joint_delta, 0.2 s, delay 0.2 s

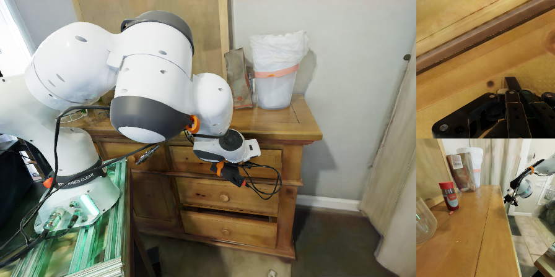R joints -52 73 46 -129 1 193 -66, 554 120 -172, 37 59 -72, -58 75 31, 0. Camera 215 -570 368, 25 85 -46, 94 -33 -10

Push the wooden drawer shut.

R499513510515496506504499
